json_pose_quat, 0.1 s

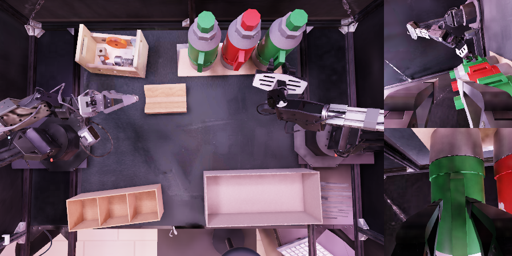R 242 -278 130, 78 -18 -60, 20 98 -3, 28. L 103 151 271, -2 -100 -7, 25 6 -97, 26. Camera -13 -3 857, 7 0 -100, -2 -100 0
{"right": {"position": [0.242, -0.278, 0.130], "rotation": [0.441, 0.086, 0.892, -0.058], "gripper": 0.028}, "left": {"position": [0.103, 0.151, 0.271], "rotation": [0.079, 0.101, 0.724, -0.678], "gripper": 0.026}}

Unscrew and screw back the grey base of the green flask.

{"right": {"position": [0.242, -0.276, 0.133], "rotation": [0.442, 0.084, 0.891, -0.054]}, "left": {"position": [0.103, 0.150, 0.271]}}
